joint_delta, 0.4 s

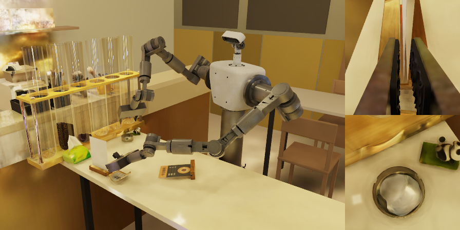R joints -141 -95 126 -102 -60 -79 -18, 497 -462 146, -1 -68 -74, -100 1 0, 94. L joints -139 -102 144 -42 -66 29 40, 744 -74 62, 42 -76 -49, -88 -48 0, 6. Torso joints 371. Base. Camera 1113 1398 889, -43 -84 -34, -89 45 0

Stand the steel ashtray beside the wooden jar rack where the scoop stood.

L502494491513492497521494 B500500500
